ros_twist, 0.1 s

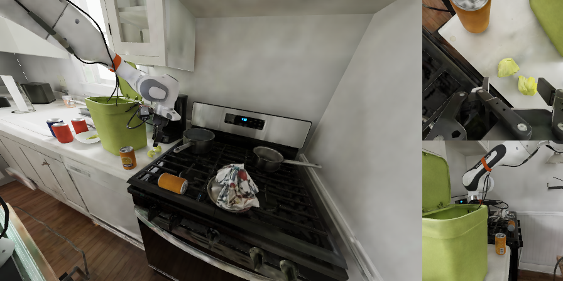R 556 -61 94, -20 23 -95, 60 80 7, 73. Camera 139 -589 438, 82 37 -44, 46 -88 10

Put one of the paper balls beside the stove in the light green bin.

twist: {linear: {x: -0.025, y: 0.026, z: -0.110}, angular: {x: 0.01, y: 0.05, z: -0.06}}
gripper: {position: 0.073}
